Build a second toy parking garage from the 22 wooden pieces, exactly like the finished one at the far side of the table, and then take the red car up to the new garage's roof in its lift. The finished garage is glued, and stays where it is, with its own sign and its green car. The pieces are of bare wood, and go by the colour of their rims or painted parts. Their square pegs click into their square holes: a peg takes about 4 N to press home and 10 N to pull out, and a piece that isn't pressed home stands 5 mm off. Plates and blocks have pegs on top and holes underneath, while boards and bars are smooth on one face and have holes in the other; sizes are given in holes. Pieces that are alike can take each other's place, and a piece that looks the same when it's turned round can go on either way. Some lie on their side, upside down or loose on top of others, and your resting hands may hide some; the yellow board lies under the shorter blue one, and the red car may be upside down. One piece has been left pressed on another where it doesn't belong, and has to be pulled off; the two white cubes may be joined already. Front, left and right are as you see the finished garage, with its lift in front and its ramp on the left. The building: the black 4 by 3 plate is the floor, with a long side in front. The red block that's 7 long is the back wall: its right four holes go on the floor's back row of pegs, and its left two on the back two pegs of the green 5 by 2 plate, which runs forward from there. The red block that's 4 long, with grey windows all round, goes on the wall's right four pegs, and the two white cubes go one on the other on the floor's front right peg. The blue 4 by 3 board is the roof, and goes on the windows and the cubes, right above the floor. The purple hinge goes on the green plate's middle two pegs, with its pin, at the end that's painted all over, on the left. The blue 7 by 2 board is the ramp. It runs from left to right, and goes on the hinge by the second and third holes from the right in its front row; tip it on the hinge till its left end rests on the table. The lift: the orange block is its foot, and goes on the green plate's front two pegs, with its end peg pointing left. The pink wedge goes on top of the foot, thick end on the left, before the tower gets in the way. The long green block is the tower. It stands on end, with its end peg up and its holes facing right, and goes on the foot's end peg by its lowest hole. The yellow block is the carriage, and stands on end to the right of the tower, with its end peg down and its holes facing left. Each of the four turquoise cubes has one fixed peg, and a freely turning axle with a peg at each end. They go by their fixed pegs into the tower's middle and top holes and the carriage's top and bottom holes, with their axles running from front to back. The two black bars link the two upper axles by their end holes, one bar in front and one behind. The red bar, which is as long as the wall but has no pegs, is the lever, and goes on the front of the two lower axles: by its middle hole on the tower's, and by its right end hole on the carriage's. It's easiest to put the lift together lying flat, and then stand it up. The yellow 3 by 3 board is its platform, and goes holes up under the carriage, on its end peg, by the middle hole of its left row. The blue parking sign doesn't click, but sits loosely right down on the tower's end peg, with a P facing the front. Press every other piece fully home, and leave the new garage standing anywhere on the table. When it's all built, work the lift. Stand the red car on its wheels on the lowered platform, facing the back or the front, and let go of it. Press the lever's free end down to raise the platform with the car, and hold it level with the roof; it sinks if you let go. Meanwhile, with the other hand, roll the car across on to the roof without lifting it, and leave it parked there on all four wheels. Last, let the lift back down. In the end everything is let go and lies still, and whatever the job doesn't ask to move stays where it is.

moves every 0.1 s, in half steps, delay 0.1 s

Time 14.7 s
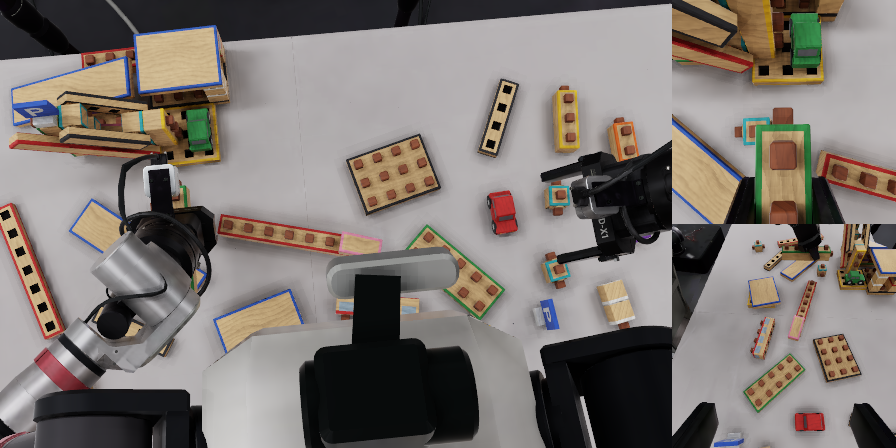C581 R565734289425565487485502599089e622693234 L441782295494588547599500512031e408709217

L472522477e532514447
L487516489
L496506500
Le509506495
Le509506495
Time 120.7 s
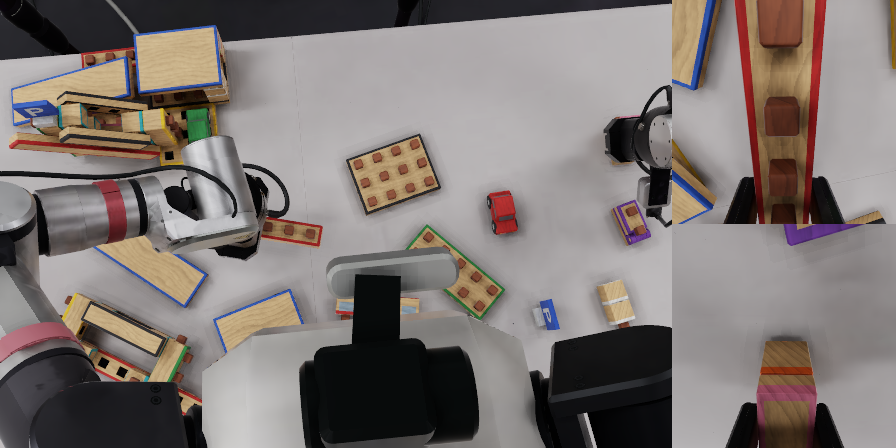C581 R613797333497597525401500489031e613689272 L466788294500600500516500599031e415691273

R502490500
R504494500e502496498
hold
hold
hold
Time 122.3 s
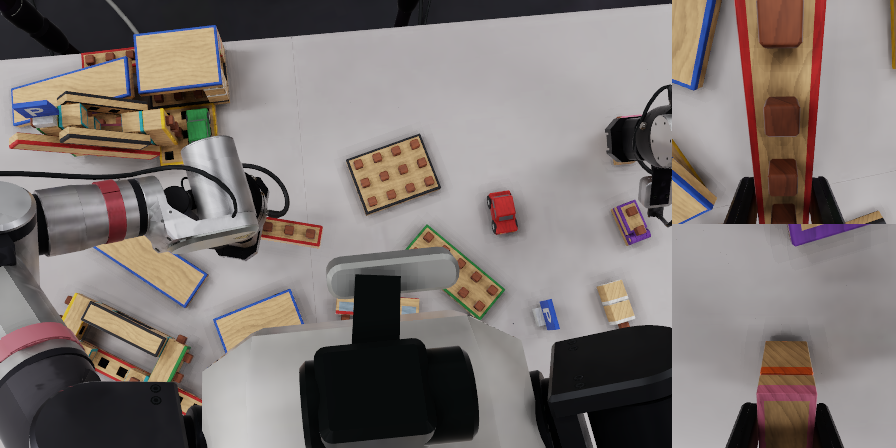C581 R614796333497597525401500489031e613688272 L466788294500600500516500599031e415691273

R500504502
R500504502
R498504500
R498504500
hold
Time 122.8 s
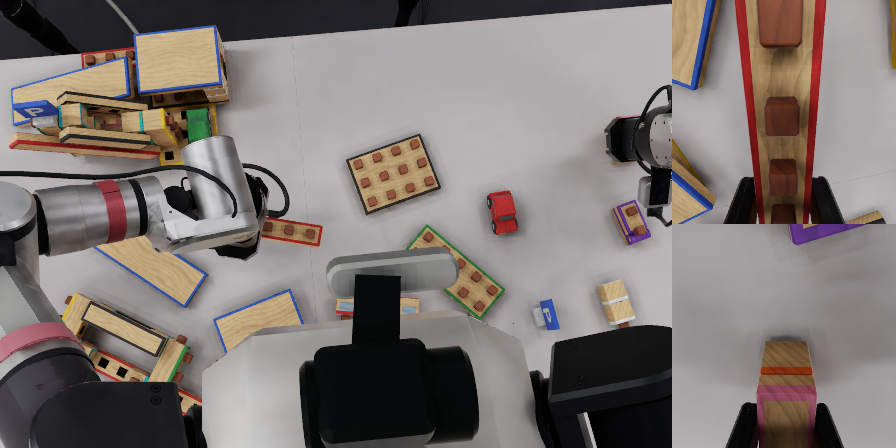C581 R614797333497597525401500489031e612689272 L466788294500600500516500599031e415691273

hold
R498504500
R498504500
R498504500
R498504498
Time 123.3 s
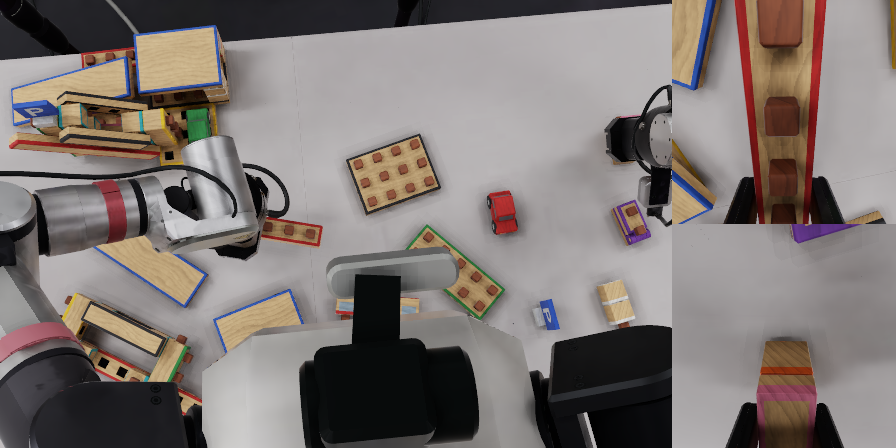C581 R614797333497597525401500489031e612689272 L466788294500600500516500599031e415691273

R496504498
R496504498
R496504498
R496504498
R496504498
R496504498
R498502498 L492488499
L484476496
R500500500 L468450495
R502498500 L454428493
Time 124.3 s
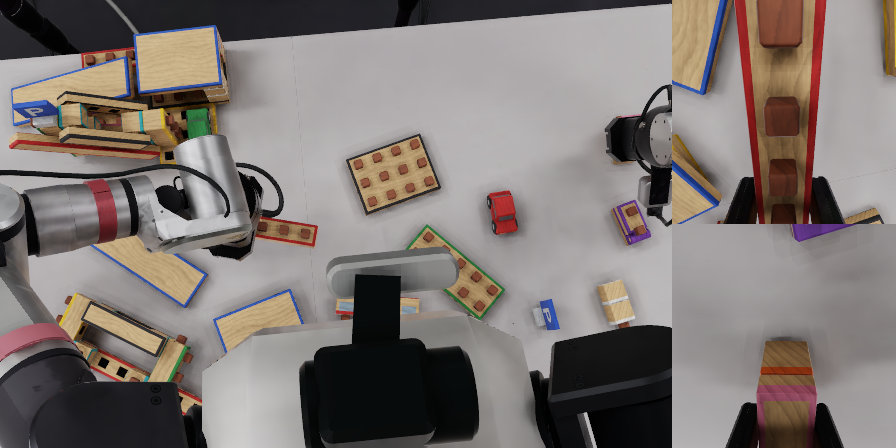C581 R614797333497597525401500489031e612689272 L464785294500600500516500599031e412688272

R502496502 L448420494
R504496502 L450420493
R502496502502500500514 L464442494
R502498502502500500514 L476462497
R502492498500500498512 L490482497
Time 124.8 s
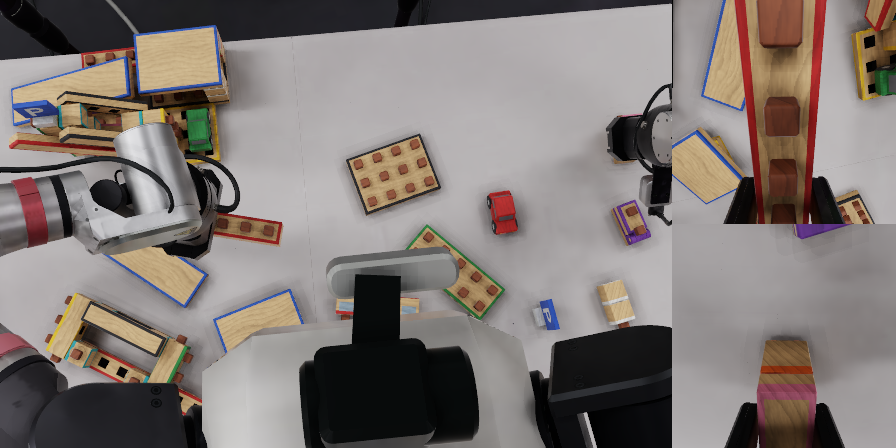C581 R614796333497597526401500489037e613689272 L452767292500600500516500599031e401675268

R500484496 L498494500
R499468494500496500500
R499456490
R490458485500478496500
R476464483499460492500
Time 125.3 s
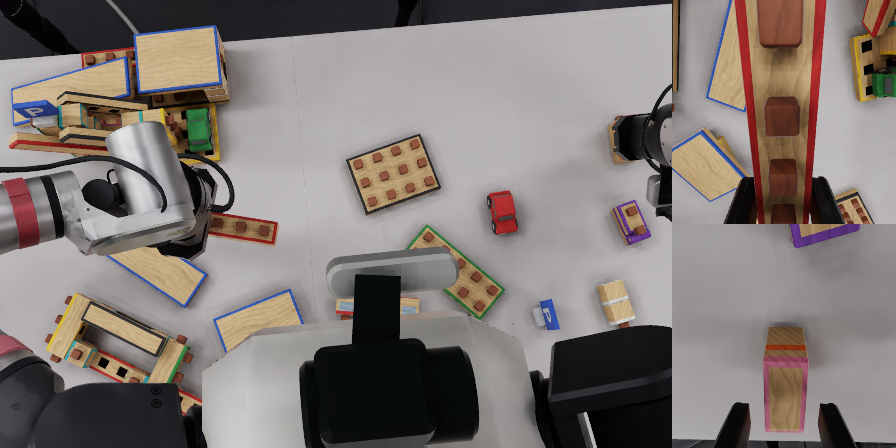C581 R614789331497597526401501485044e617682271 L451766292500600500516500599031e400673267

R459478490497440488500
R448486494498424484500
R440494494499418486505
R442494494499416486505
R441496492499416486507
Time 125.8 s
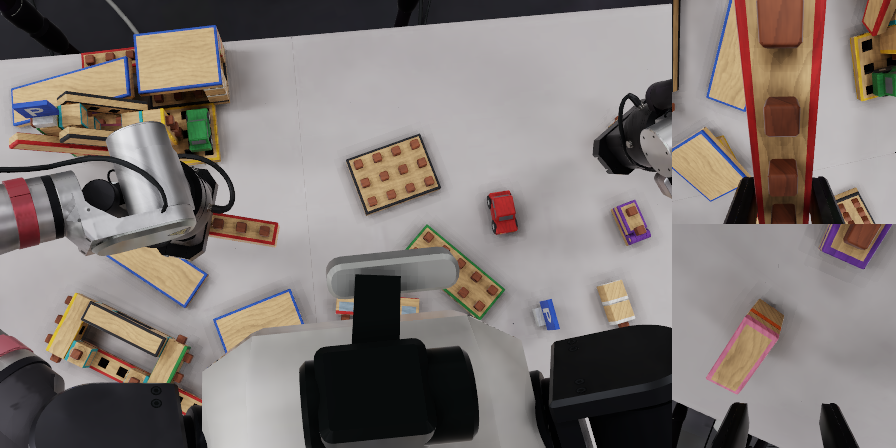C581 R602785328494598521430511429047e618677272 L451766292500600500516500599031e400673267

R436496493501414488505e491510507
R436498493501412488507e491512507
R438498493501416490505
R436498493501414490506
R438498493503414490500
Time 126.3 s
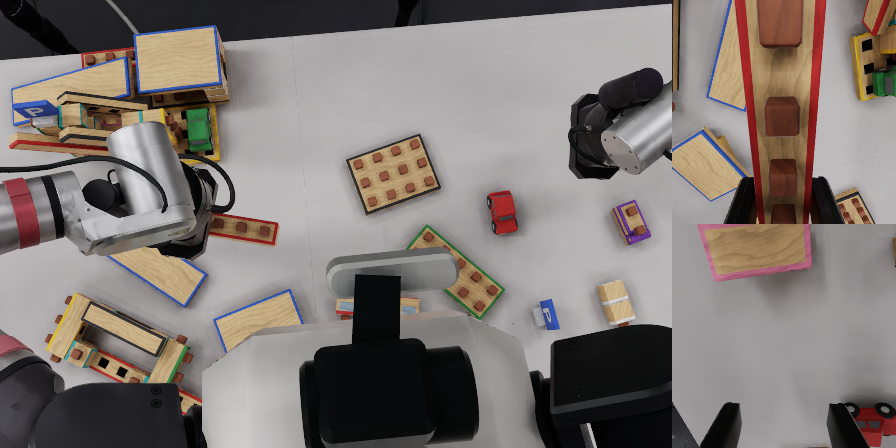C581 R587784326491598516505516401057e616678275 L452766292500600500516500599031e400673267

R438500493503414492507
R438500493503412494505
R436500493505414494507
R436502493507414495505e478518516
R439504491506414497507e476520514
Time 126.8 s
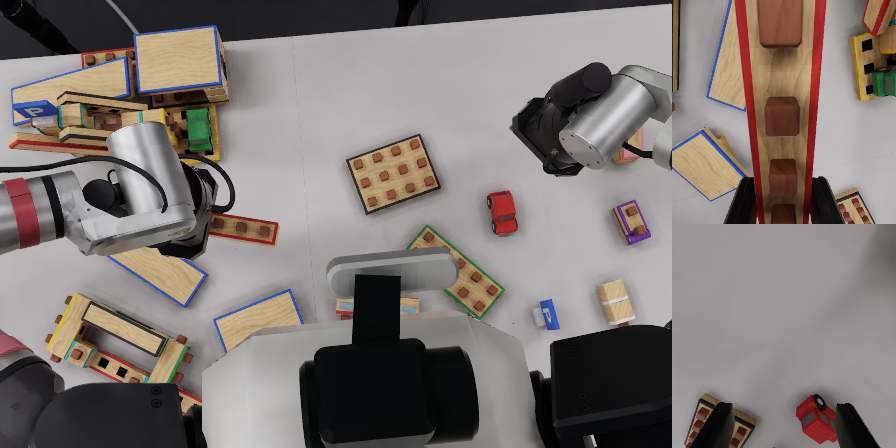C581 R571784324487599510577516438067e610680281 L452766292500600500516500599031e400673267

R439504491504416498505
R438502493506414499506
R438504495508414499500
R440506494508414499507
R440506494508414501505
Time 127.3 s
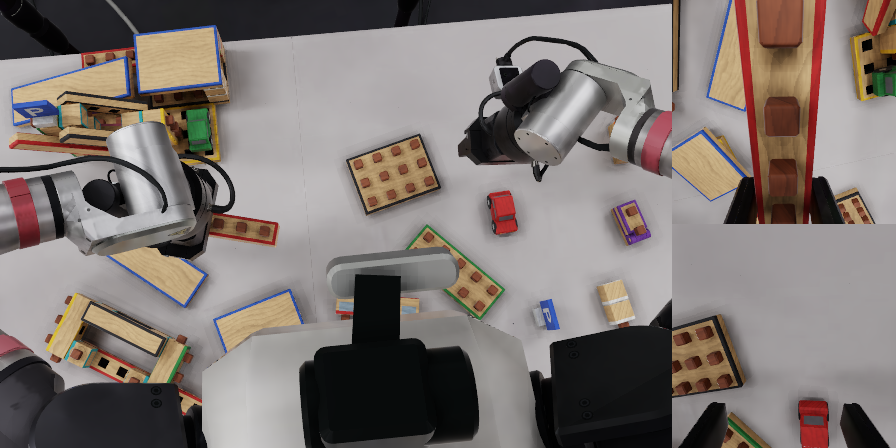C581 R556785322483598504598516515076e603684286 L452766292500600500516500599031e400673267

R440506494510414503507
R440508494510416503505e466522513
R438508493512416503507e464524512
R439508491512416505505
R440508494512416505500
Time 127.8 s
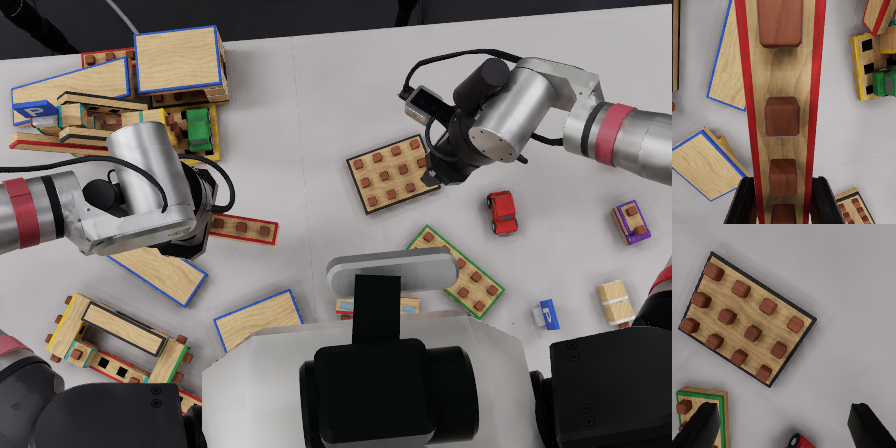C581 R540787320479598498554513583086e594688290 L452766292500600500516500599031e400673267

R442508494512416505500
R442510494513416507500
R442512494513420509500
R452518493509438507500
R460522494508454505500
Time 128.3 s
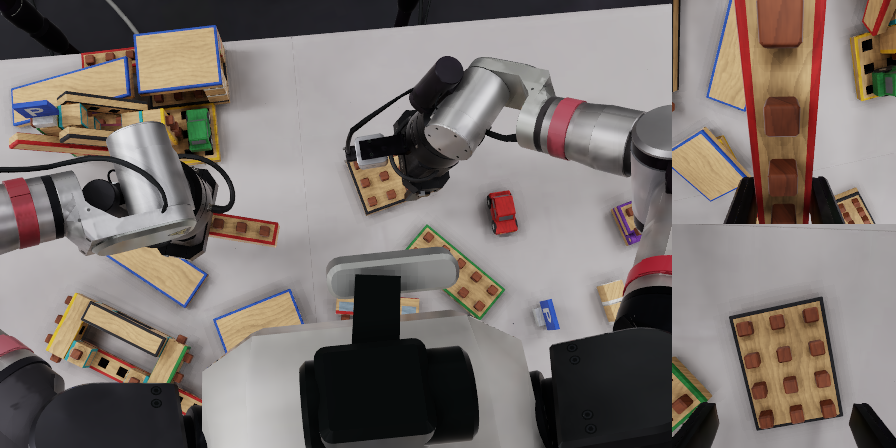C581 R525790318476597493481503598088e583691293 L452766292500600500516500599031e400673267

R476522497504476502500
R486518499502492500500
R496510500
R498504498
hold
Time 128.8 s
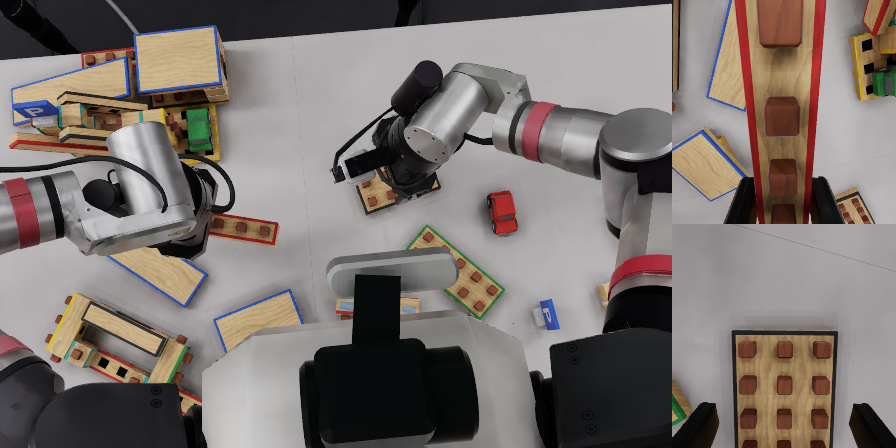C581 R520794318476597491465500594088e577695293 L452766292500600500516500599031e400673267

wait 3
R498506500
R496514498
R493526493
R491534493498500502500
R492528495
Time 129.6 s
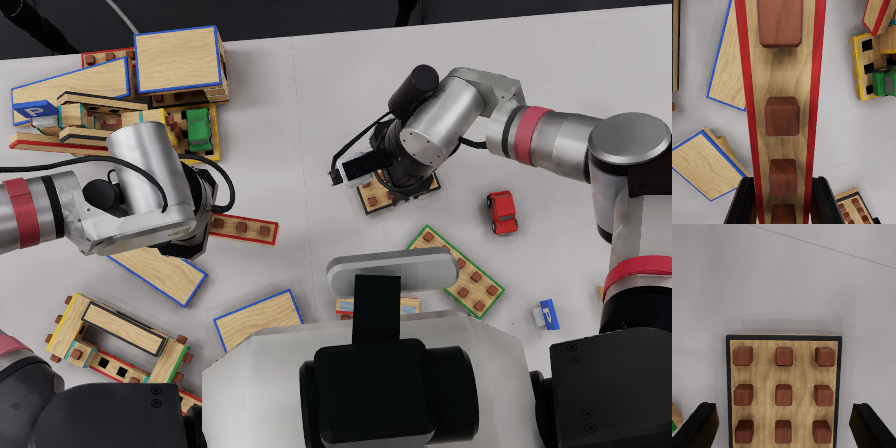C581 R519798317476597491464499593088e575697293 L452766292500600500516500599031e400673267

R496518498
R496508500500500500460
R498502498500500500460
R498498500500500500460
R498500500500500500460
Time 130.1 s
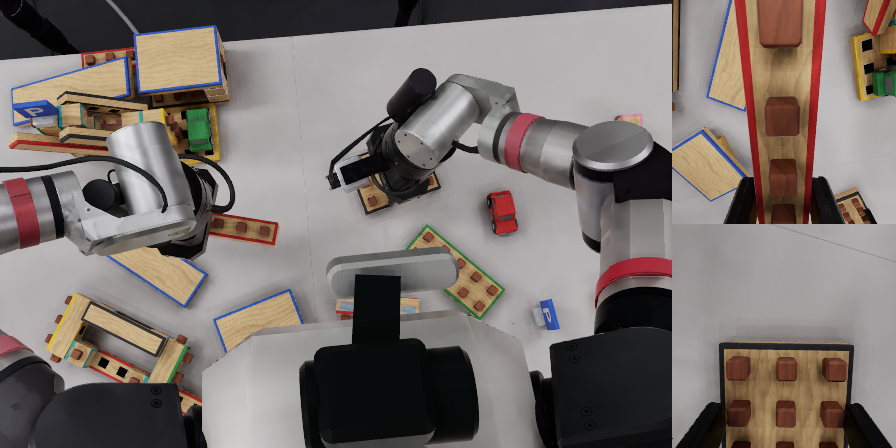C581 R519801317476597491464500593077e572699291 L452766292500600500516500599031e400673267

R500500500500500500460
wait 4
R500492500 L486500499
R500484500 L472500497
R490474503500512498490 L443502492
R480470502500524498490 L421502486
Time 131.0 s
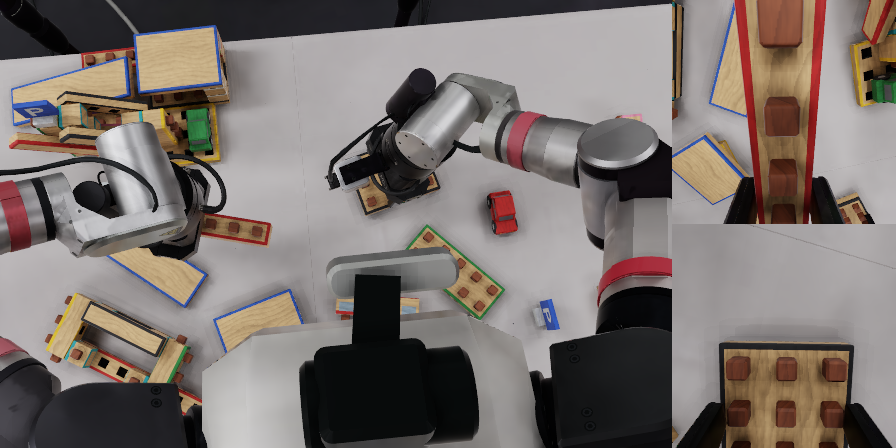C581 R518800316476597491464500593077e573698292 L449766292500600500516500599031e398672265

R457476503500546496490 L409502484
R443486506501566494490 L411502482
R426492500500572496490 L431502489
R452496501500546498490 L467502492
R447498502502550500490 L478500496
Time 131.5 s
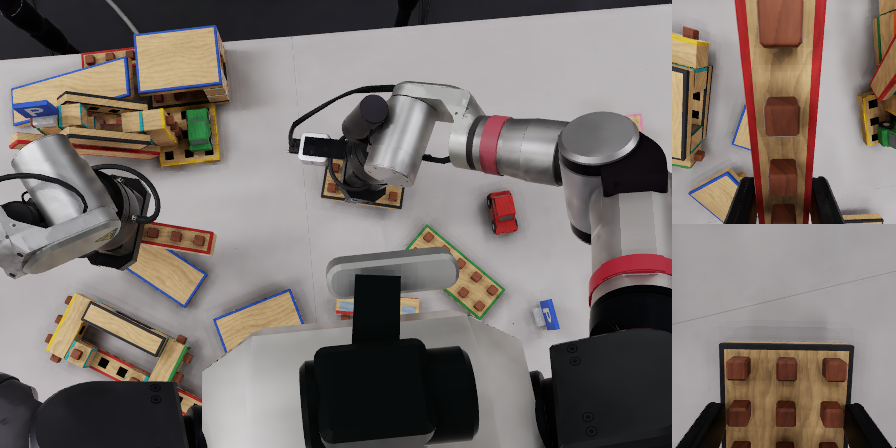C581 R506795317478598503516501599077e567698293 L429766289500600500516500599031e390664255

R437500509504578500490 L484500496
R416500499504584504490 L490502497
R438506499502566504490
R454512499502546504490
R480514502502526502490
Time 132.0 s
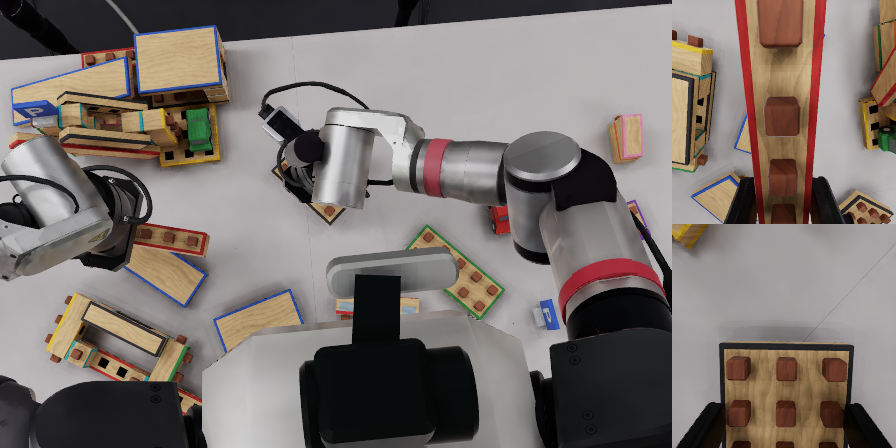C581 R491795318482597517567500574077e555702289 L427766289500600500516500599031e390663254

R490510499500510500490
R500506502
hold
hold
hold
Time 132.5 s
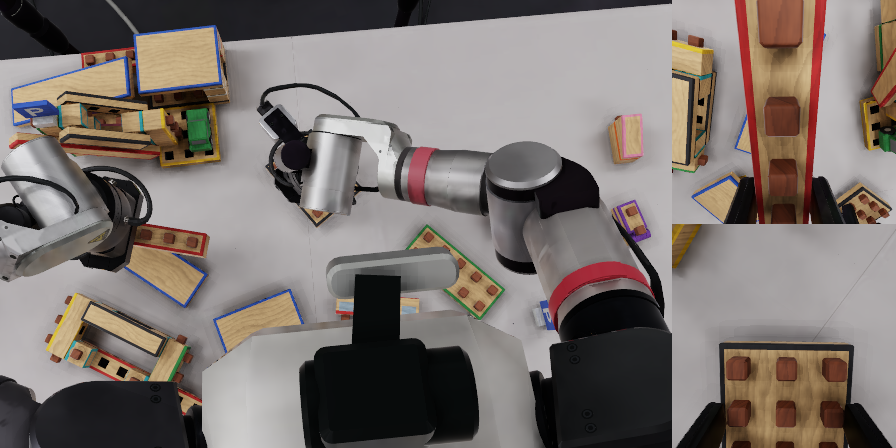C581 R488798318484597519575500566077e550704287 L427766288500600500516500599031e390663253

R500510500
R502520498
R502518498
R500510498
R500504498
hold
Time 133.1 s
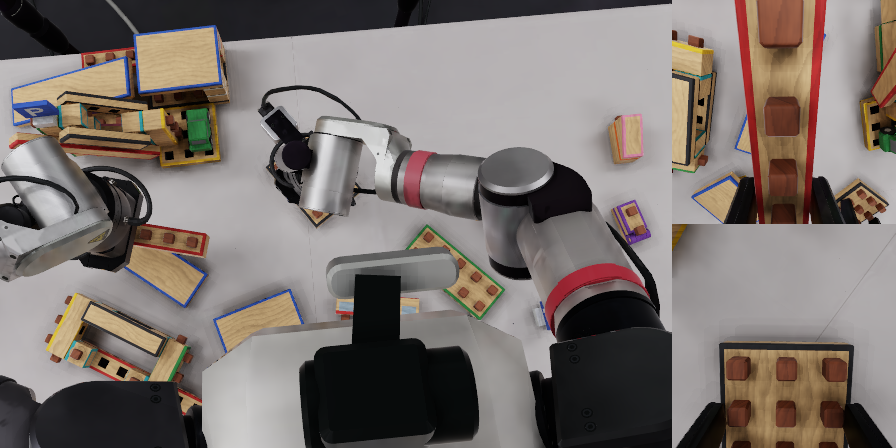C581 R488800318483597519576500565077e548705286 L427766288500600500516500599031e390663253

hold
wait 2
R500502500500498500514
R500500500500498500512
R502500500500500500510
hold
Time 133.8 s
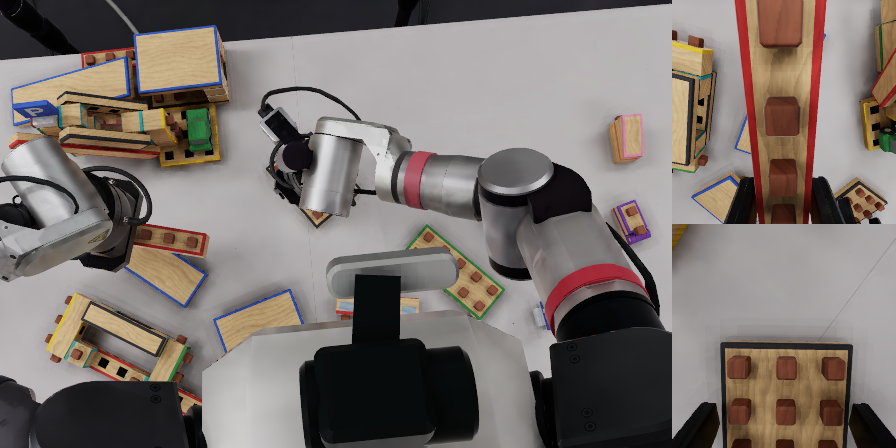C581 R488801318483597519575500566087e548705286 L427766288500600500516500599031e390663253

hold
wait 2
R502494498
R502486498
R507470495
R509456493
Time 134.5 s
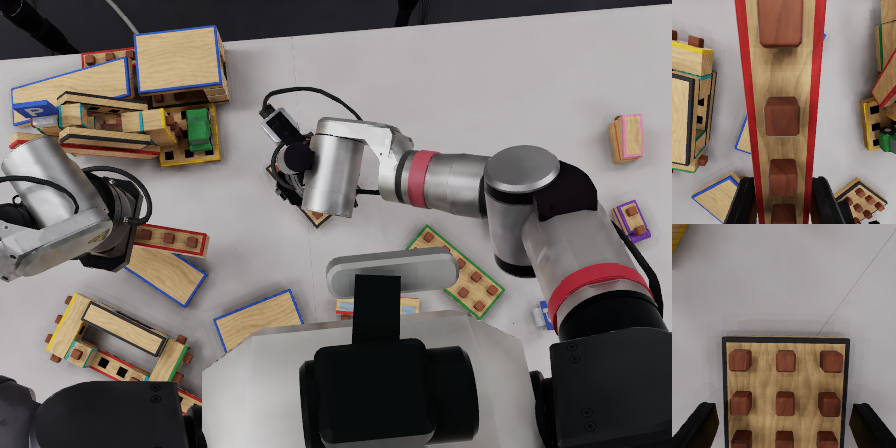C581 R489799317484597519575500566088e551705287 L427766288500600500516500599031e390663253

R526452481498498498500
R539454470
R567468457496494496500
R587482443493492491500
R599494436491492489500
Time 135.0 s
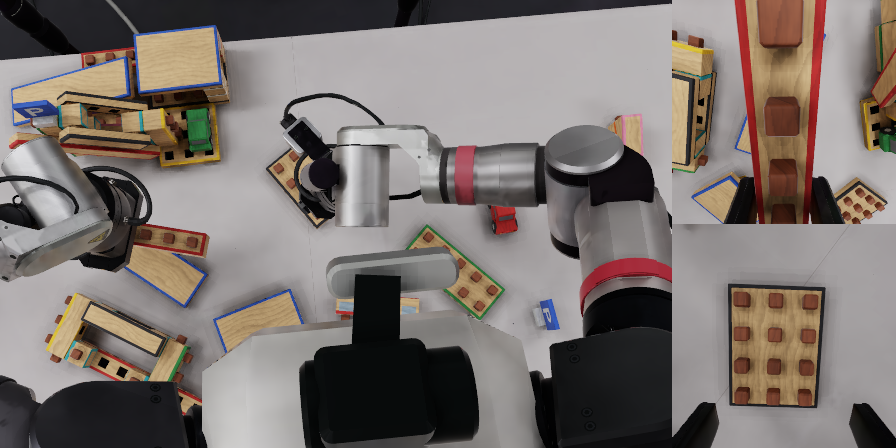C581 R501789309486598516574499568088e567701290 L427766288500600500516500599031e390663253

R600498432491492491500
R604506431489492491500
R602510430489492491500
R602516432491490491500
R602520432491490491500
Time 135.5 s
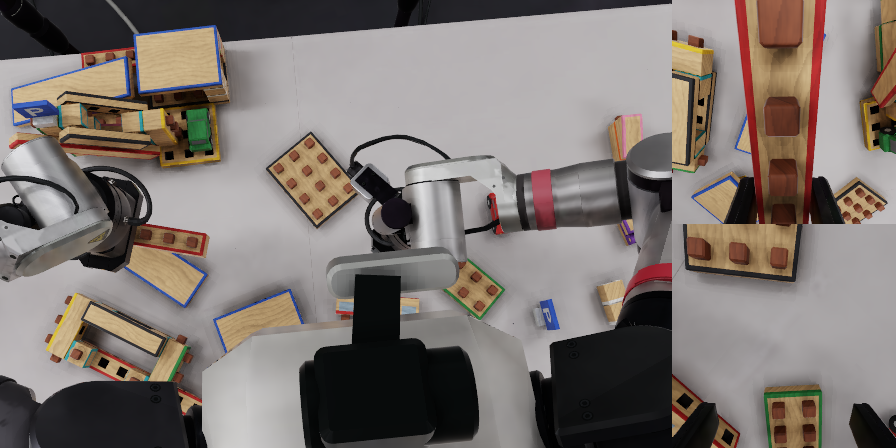C581 R528790292494600507568499573088e587698287 L427766288500600500516500599031e390663253

R585524443491492493500
R570526451493494493500
R541520470496496496500e525506476
R524514482
R508506497
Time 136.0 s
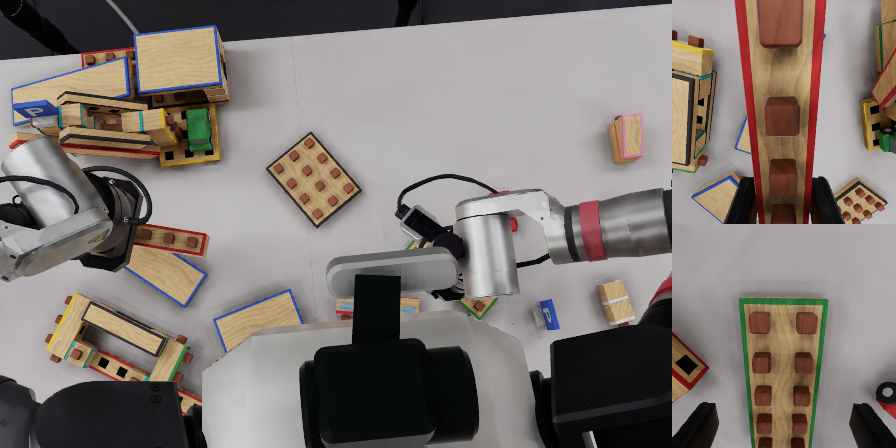C581 R545796280500600500564500577088e598697281 L427766288500600500516500599031e390663253

hold
hold
hold
R498506500
R498510498
R496520496
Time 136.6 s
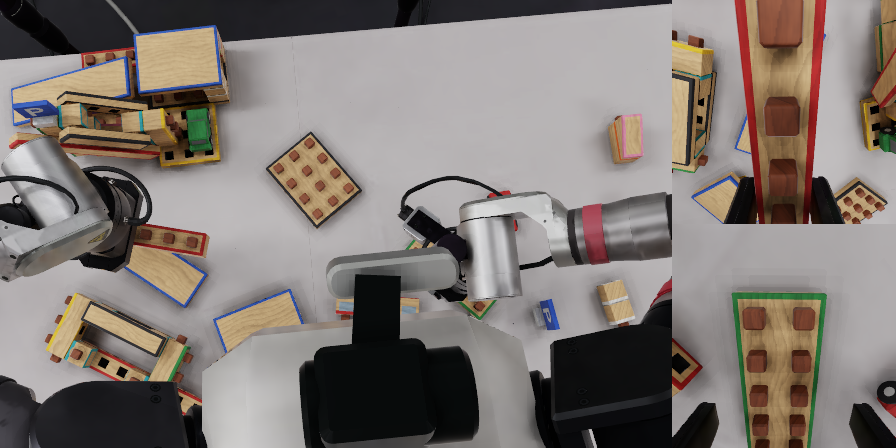C581 R546797280500600501564499577088e599698280 L427766288500600500516500599031e390663253

R496530496498500500500
R496532496
R498532496
R498524496
R500516498
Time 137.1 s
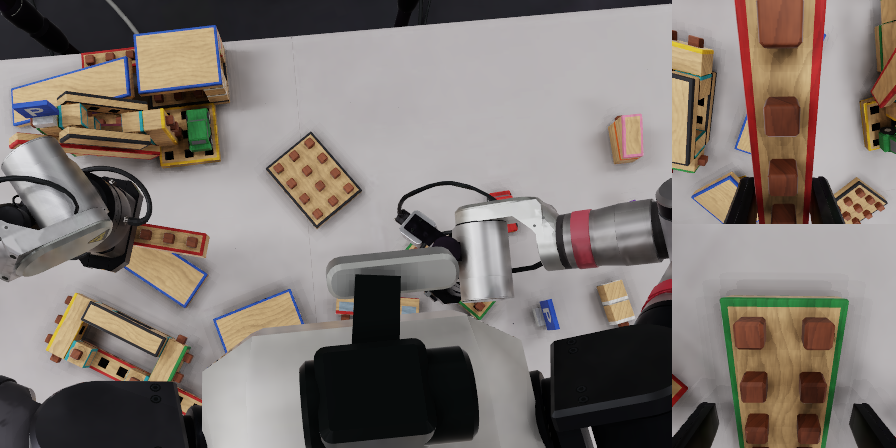C581 R546803279500600500564500577088e596701279 L427766288500600500516500599031e390663253

R498508498500500500460
R498502498500500500460
R498500498500500500460
R500500498500500500460
R500500498498500500460
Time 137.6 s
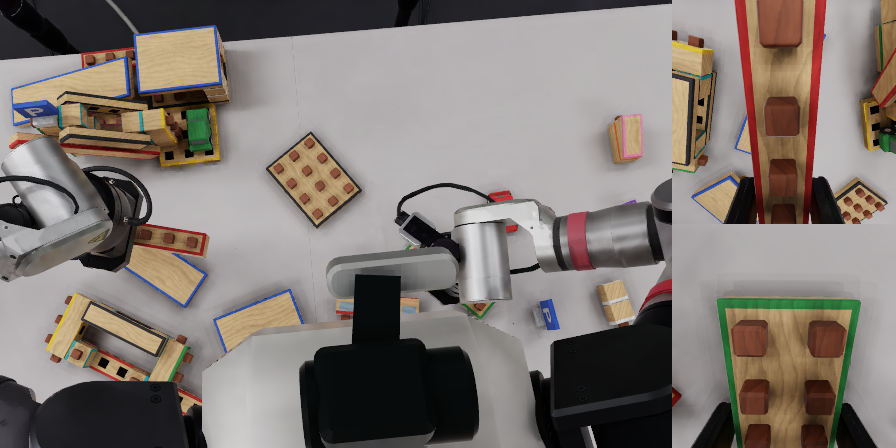C581 R546805279500600500564500577063e595702278 L427766288500600500516500599031e390663253

R500500498498500500460
hold
hold
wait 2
R500492500
R500484500
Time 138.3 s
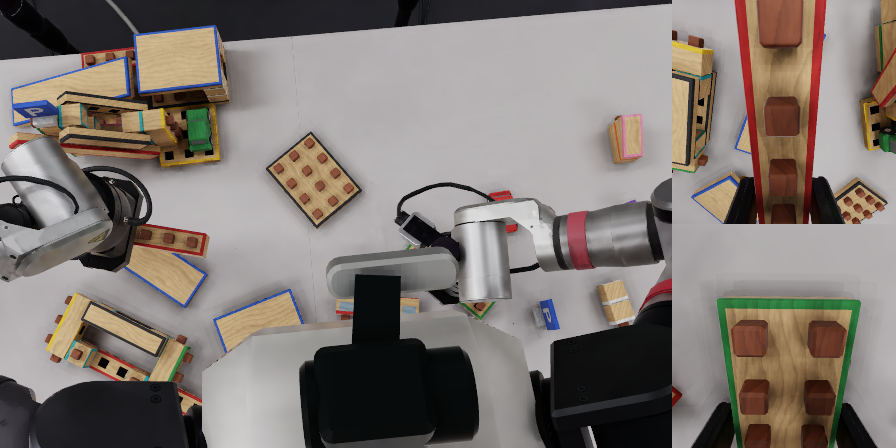C581 R546805279500600499564500577064e595702279 L427766288500600500516500599031e390663253

R491474509502488500490
R480468514502476502490
R461474526502450502490
R450484535502430500490
R435490543502418500490
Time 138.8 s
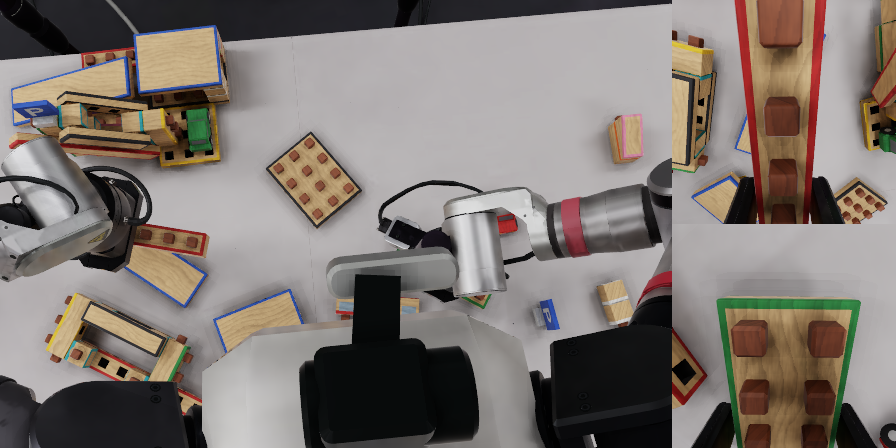C581 R541800281500600499540501592064e591698284 L427766288500600500516500599031e390663253

R433494545502412500490
R431494547502410502490
R433494547502410500490
R439498544502420500490e440498514
R446504536502432500490e454508501
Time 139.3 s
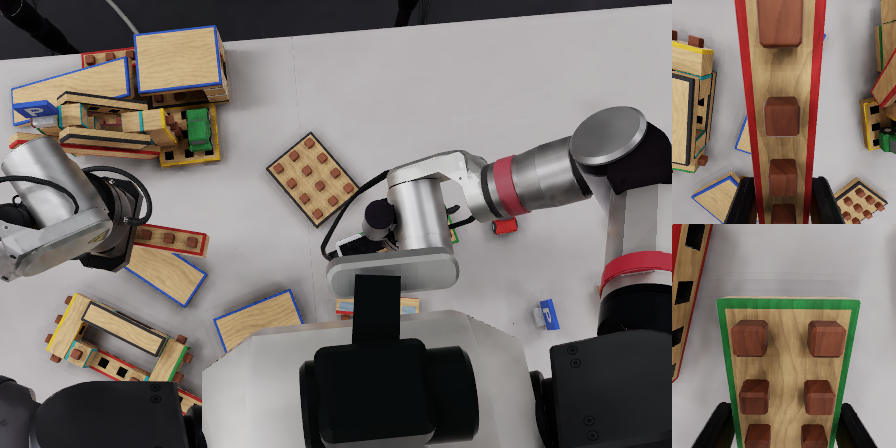C581 R524799292500600500459501591064e573695294 L427766288500600500516500599031e390663253

R466514520500460500490
R476516514500478502490
R493516507500490500490
R496512504
R498506500e507514491
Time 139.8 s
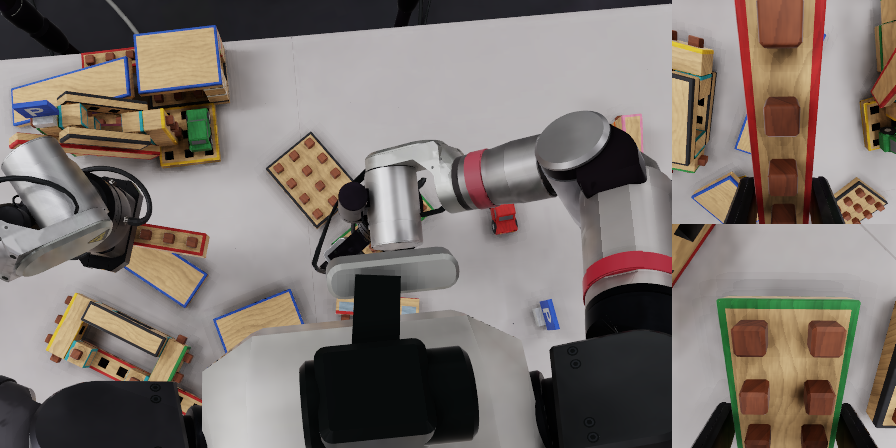C581 R518802296501600500435501576064e566697294 L427766288500600500516500599031e390663253

Re509512491
hold
R498498504
R498498504
R498498504
hold
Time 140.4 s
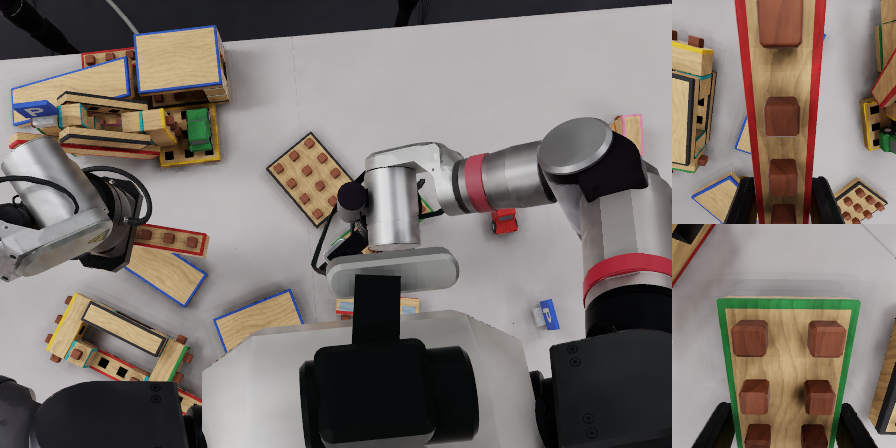C581 R517803296501600499435501576064e566699293 L427766288500600500516500599031e390663253

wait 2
R500502504
R499504506
R498508502
R496512496
R496510496
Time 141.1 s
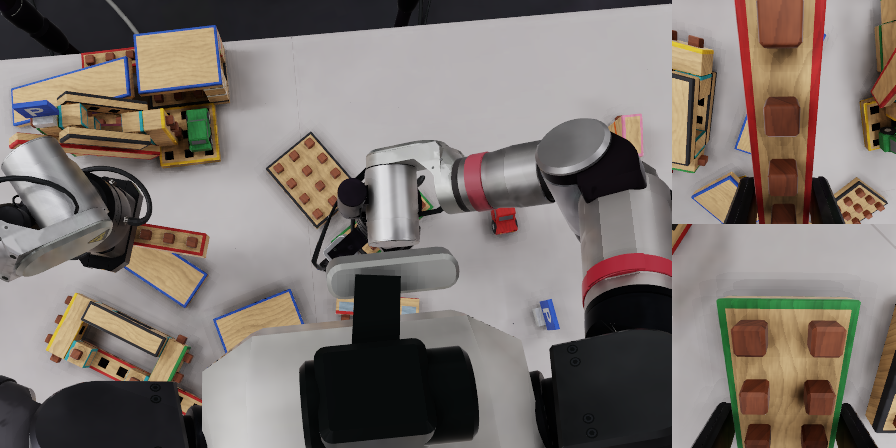C581 R518803297501600500435500576064e566699292 L427766288500600500516500599031e390663253

R498508496
R498504496e505510492
R498504496e507510493
hold
hold
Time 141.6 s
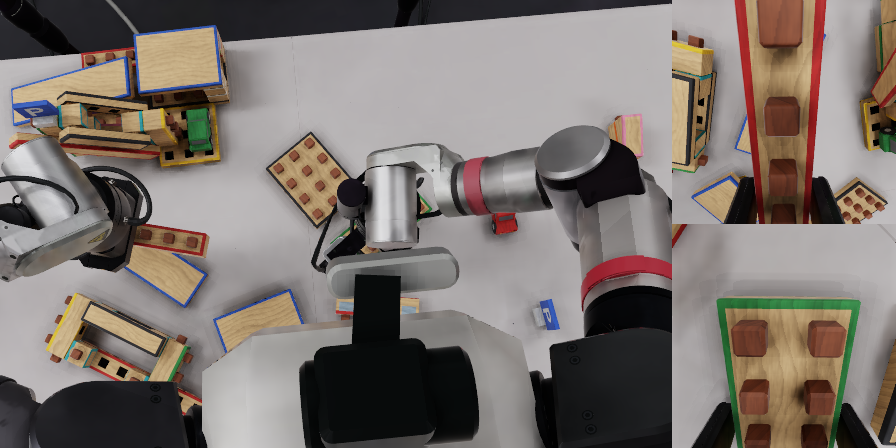C581 R517805297501600500435501576064e566701291 L427766288500600500516500599031e390663253

hold
hold
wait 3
R500500498500500502514
R500500500500500502514
R502500500500500500512
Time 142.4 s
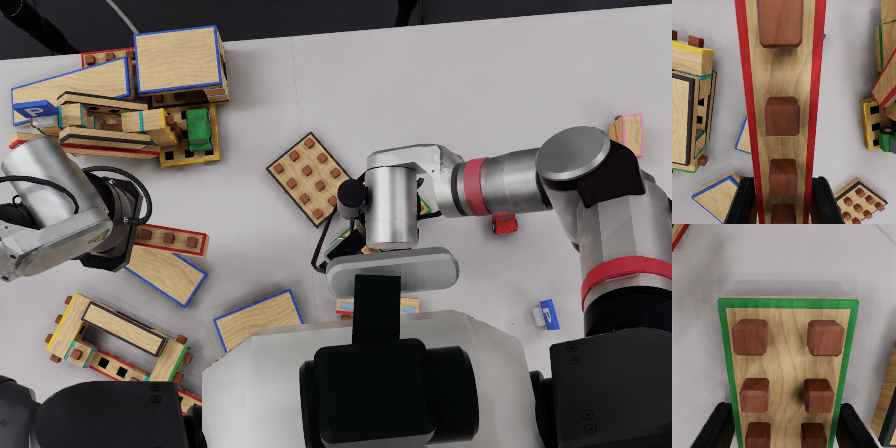C581 R517805297500600500435500576070e566701291 L427766288500600500516500599031e390663253

hold
hold
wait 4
R500490500
R500482500
R502462502 L510504503500488500490
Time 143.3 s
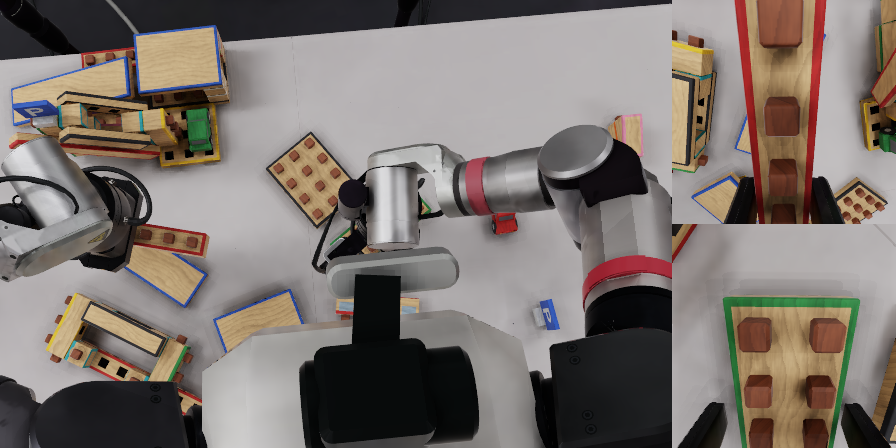C581 R517804296500600499435500576076e567700291 L427766288500600500516500599031e390663254

R506446505 L520506504500478500490
R529436509 L545514509500458498490
R553430512 L563520513500438498490
R583428515 L577526514500426500490
R599428519 L583528515500418500490
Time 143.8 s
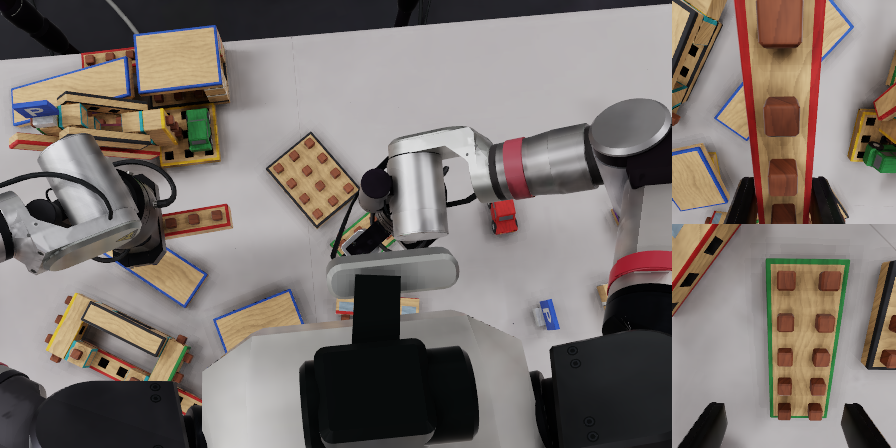C581 R526789298500600499435500576076e579690295 L437769290500600500475500597031e393670258

R611430520 L589528516500416498490
R609428518 L585528517500418498490
R603432517 L587528517500418498490
R595438516 L587528515498416500490
R567456511 L587528515498416500490
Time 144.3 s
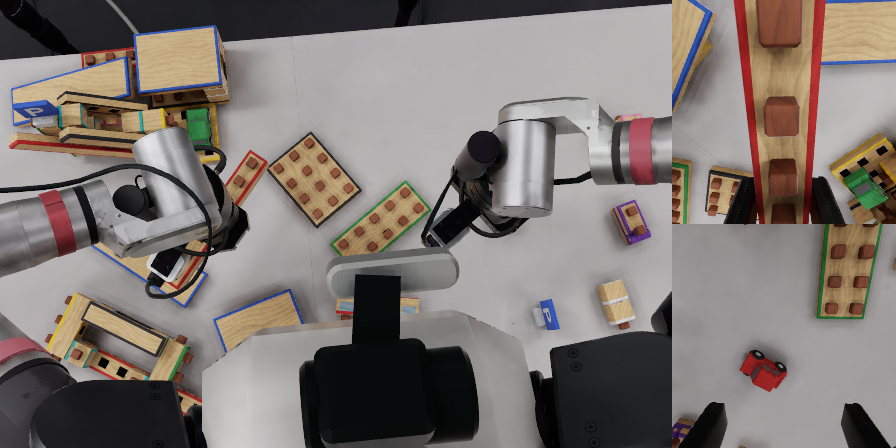C581 R552773302500600499435501576076e602672291 L456776294500600500417500556031e404686265

R542472506 L585528517500416498490
R516488502 L585528515500414498490
R504496502 L587528515500414500490e580540521
R498500500 L585528515500420500490e580530523
L579528516500426500490
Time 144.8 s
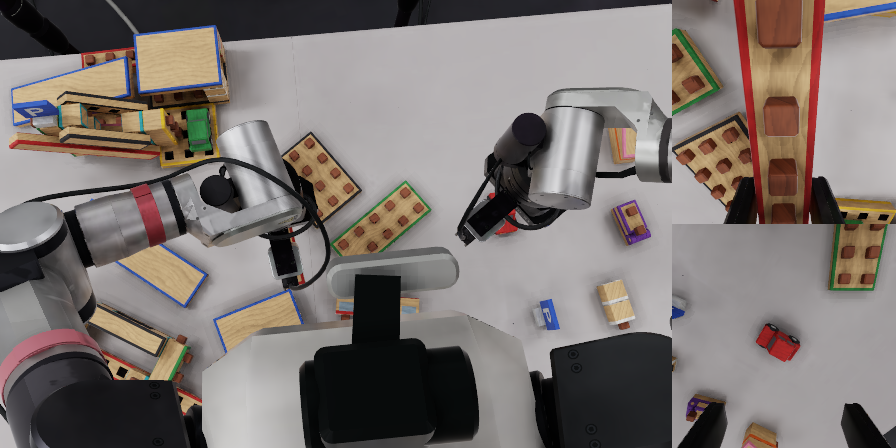C581 R562766304500600500435500576076e610664287 L478784298500600499403500476031e423701269

L559528510500442500490
L544526507500460500490
Re493492507 L522520502500480500490e525498511
Re493490507 L510512501500494498490e508488515
L498504504
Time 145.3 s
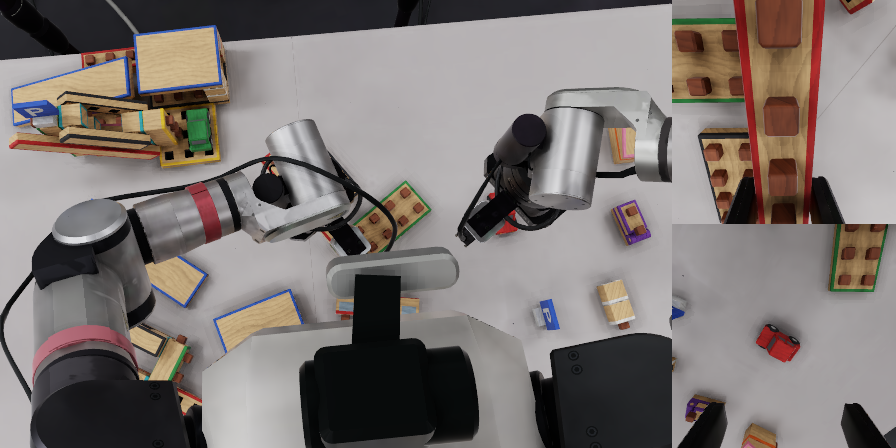C581 R562766303500600500435500576076e609663287 L492791301501600500424500435031e438707271

hold
hold
hold
hold
hold
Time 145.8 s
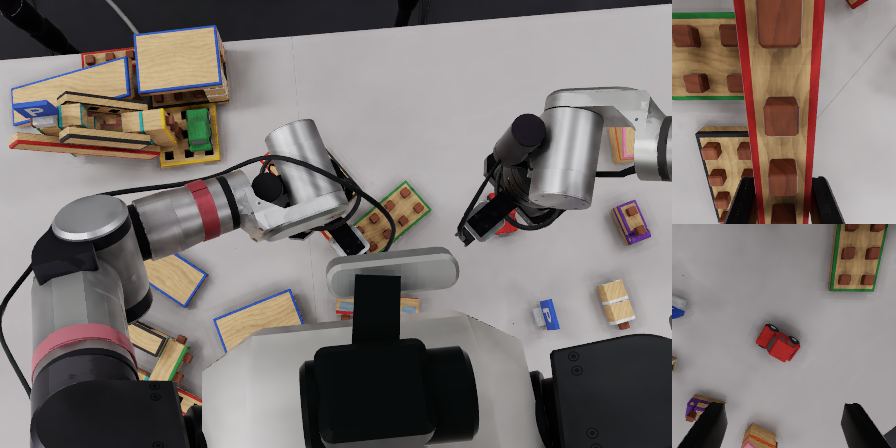C581 R562766304500600500435500576076e609663287 L491791301500600500424500435031e438706272

hold
L504508498
L506514497
L504516496
L500516496
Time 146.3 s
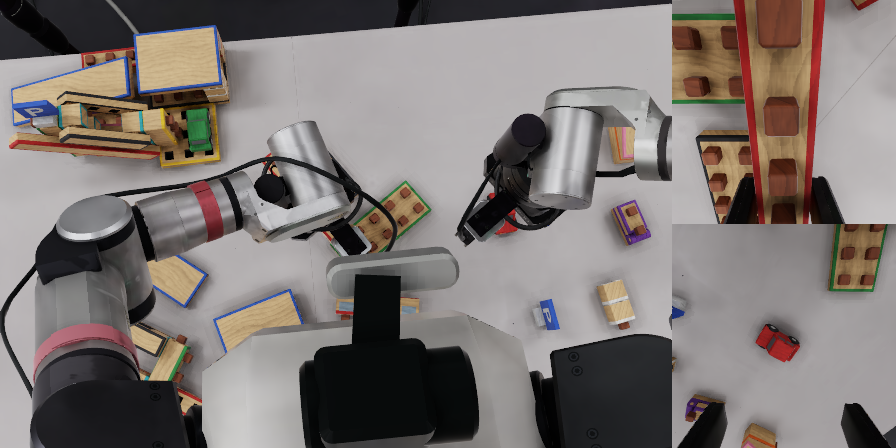C581 R562766304500600500435500576076e609663287 L492793301501600500424501435031e439706272

L500512498e505492509
L500508498e505490513
L498502504
hold
hold
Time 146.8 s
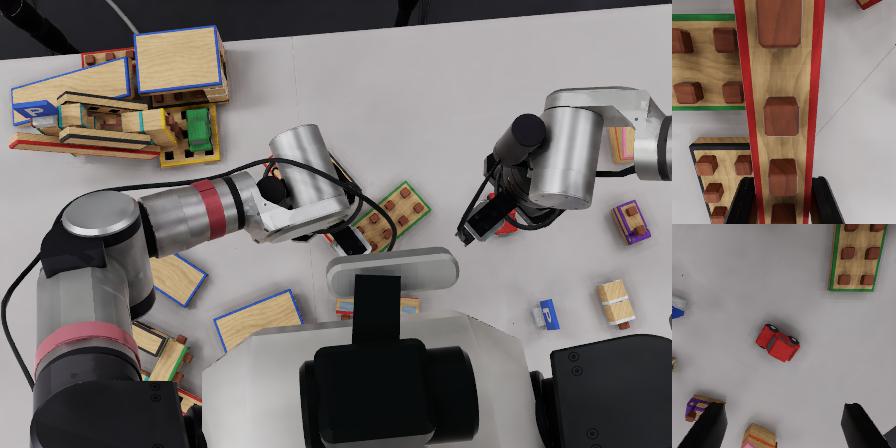C581 R562766304500600500435500576076e609663287 L492795301501600500424501435031e440705273

L500502500
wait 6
L500502500
L498504500
L498504498
L500504498
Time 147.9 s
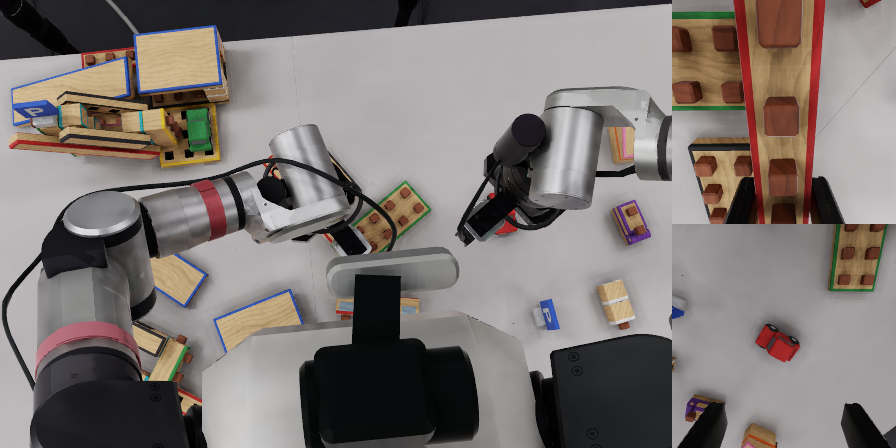C581 R562766304500600500435500576076e609663287 L492795301501600500424501435031e440705273

L500504500
L500506498e503494508
L498506498e503492508
L498504502
L496506502
